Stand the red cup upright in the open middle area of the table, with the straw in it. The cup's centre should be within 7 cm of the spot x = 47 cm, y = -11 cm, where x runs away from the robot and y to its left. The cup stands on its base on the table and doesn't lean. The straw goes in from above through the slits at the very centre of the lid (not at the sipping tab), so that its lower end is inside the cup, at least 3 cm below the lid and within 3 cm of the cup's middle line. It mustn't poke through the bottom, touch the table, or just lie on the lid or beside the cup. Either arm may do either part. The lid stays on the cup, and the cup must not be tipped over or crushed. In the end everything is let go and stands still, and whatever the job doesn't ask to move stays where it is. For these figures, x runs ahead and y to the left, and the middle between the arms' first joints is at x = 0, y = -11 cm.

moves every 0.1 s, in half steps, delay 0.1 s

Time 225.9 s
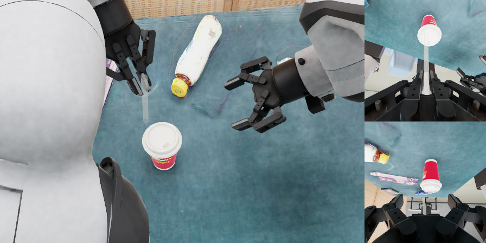C562 R521676353421560492511502401085e563563263 L480652349538577449581499558010e465578267

R505480464492498499500 L528508479492496495490
R505480464492498499500 L526512480492496495490
R505480464492498499500 L524514482492496495490
R505480464492498499500 L520514484492498497490
R505480468492498499500 L515516485492498497490
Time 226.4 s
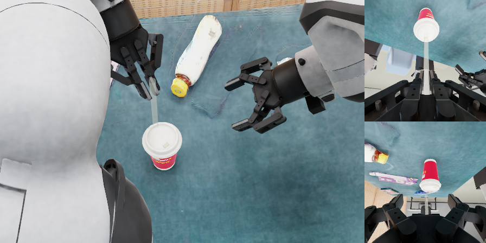C562 R521676352421560491512501401085e563563263 L484653348540575447581497558010e465578267

R504484476 L513518487494498497490
R501490486 L509518491
R499496492 L507516491
R499500494 L505512490
L505510492
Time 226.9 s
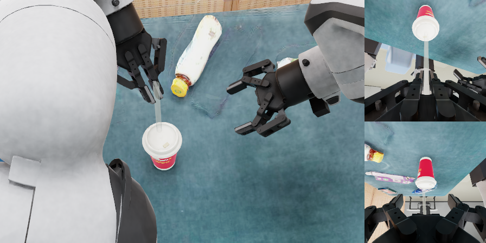C562 R522673349421560490512499401085e563562260 L485655347541573446581498558010e466579268

L505508492
L505508492
L505508492
L505508492
L505506492
L502504496
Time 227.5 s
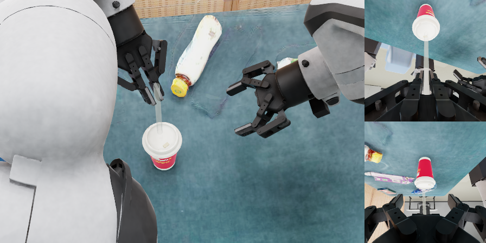C562 R522673348421560489512498401085e563562260 L485656346541573445581498558010e466579268

hold
hold
hold
hold
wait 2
L502496500
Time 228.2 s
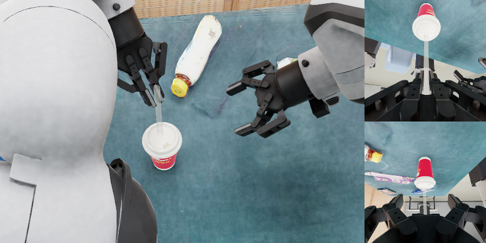C562 R522673348421560489512498401085e563562260 L485656346541572445581498558010e466579268

L502496498
L500496498
L500496498
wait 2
L501504494
L503508490
L503514488
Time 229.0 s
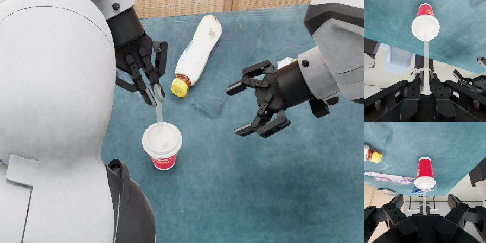C562 R522673348421560489512498401085e563562260 L486656346542573445581498559010e466579268

L505518488
L505514490
L505514492
L505514494
L502514496
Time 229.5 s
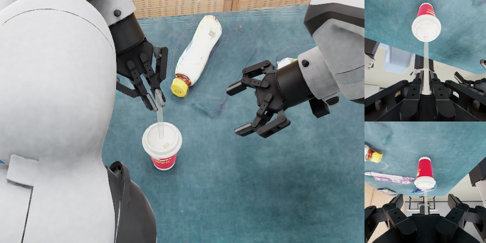C562 R522673348421560489512498401085e563562260 L486659345542572445580498559010e466579267

L502514498
L502510498
L502508498
L502506500
L502504500
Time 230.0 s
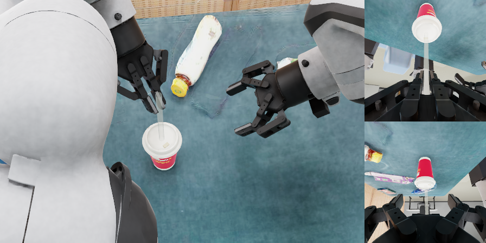C562 R522673348421560489512498401085e563562260 L486660345542572445580498560010e466579267

L502504500
L502504500
L502504500
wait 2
L498502500
L496502502
L496502502
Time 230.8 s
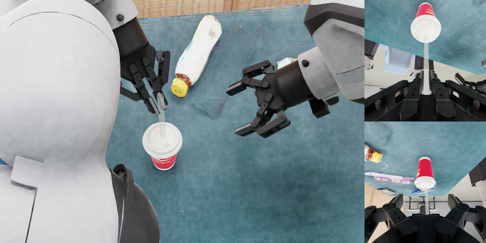C562 R522673348421560489512498401085e563562260 L487660344542572445581498559010e467579267

L496502502
L496502502
L498502502
hold
hold
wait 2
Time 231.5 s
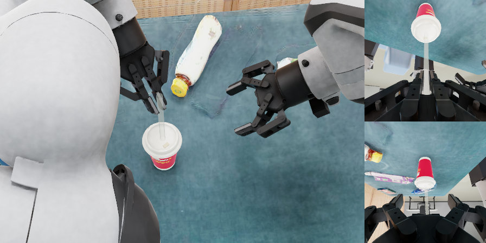C562 R522673348421560489512498401085e563562260 L486660345542573446581497559010e467579267

hold
hold
hold
hold
hold
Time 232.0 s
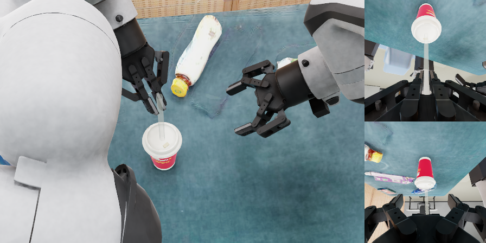C562 R522673348421560489512498401085e563562260 L486661345542573445581498559010e467579267

hold
L500504502
L498508502
L498522504
L498532504
L497554506
L497574506
L498590504
L498598504
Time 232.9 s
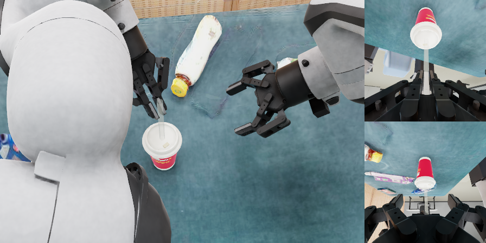C562 R522673348421560489512498401085e563562260 L486668345541573445581498559010e469582269

L498590502
L500580502
L500560500
L502542500
L504524500500500500530
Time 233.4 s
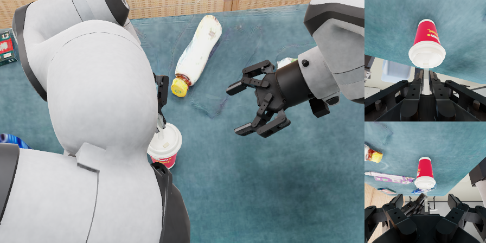C562 R522673348421560489512498401085e563562260 L485683346541573445581499559010e474588273

L504512500500500498530
L506504499500500498528
L506502501500498498519
L506502501500498498511
L506502501
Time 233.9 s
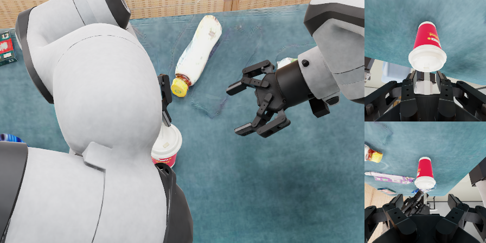C562 R522673348421560489512498401085e563562260 L485684346541573445581499558039e474589274

L504502498
L504504498
L504504498
L504504498
L504504498
L504504498
L504502498
L502492500500500500540
L498480504500500498540
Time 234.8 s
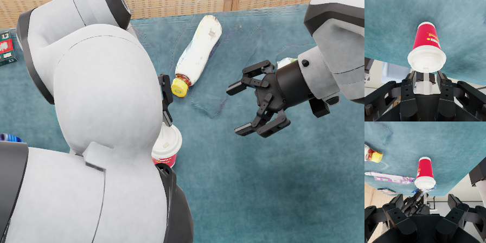C562 R522673348421560489512498401085e563562260 L485685346541573445581499559042e474589274

L491452513500500500540
L484424521500500500533
L479398526498500500524
L475384528496498500516
L476398520496498502507
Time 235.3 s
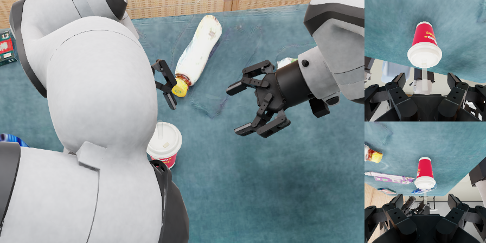C562 R522673348421560489512498401085e563562260 L484678349542573446581496558082e473588274

L479420514496498504500
L486448503493500505500
L490470495493500505500
L493480491491500507500
L493484491493500507500
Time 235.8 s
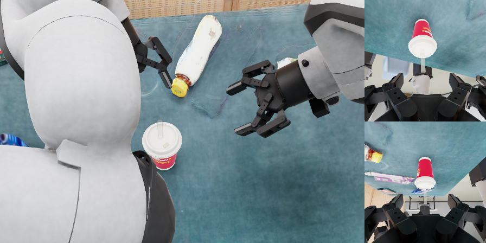C562 R522673348421560489512498401085e563562260 L483668352544573448581494559085e470587274

L493484491493500507500
L491484493493500507500
L491484493493500507500
L491484493493500507500
L491484493493500507500
L491484493493500507500
L493486493493500505500
L492490497
L494494497
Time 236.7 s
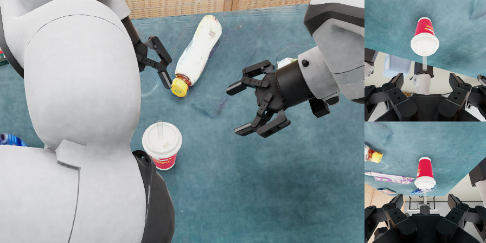C562 R522673348421560489512498401085e563562260 L482667351542573446581497559085e470587274

L496498500
hold
hold
hold
hold
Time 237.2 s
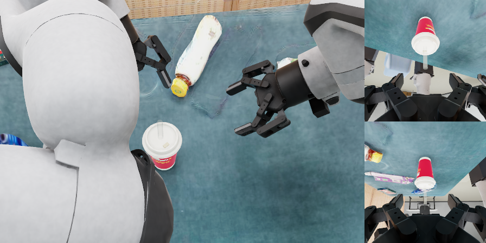C562 R522673348421560489512498401085e563562260 L482666351542573445581498559085e470587274

hold
hold
hold
hold
hold
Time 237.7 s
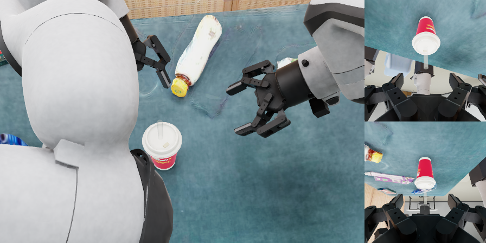C562 R522673348421560489512498401085e563562260 L482666351542572445581498559085e470587275

hold
hold
hold
hold
hold
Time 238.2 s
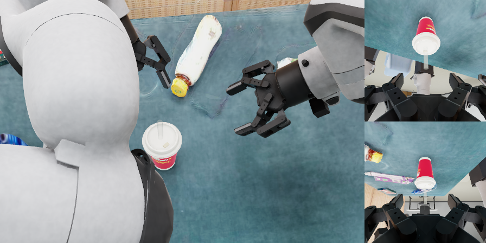C562 R522673348421560489512498401085e563562260 L482666351542573445581498559085e470587275

done
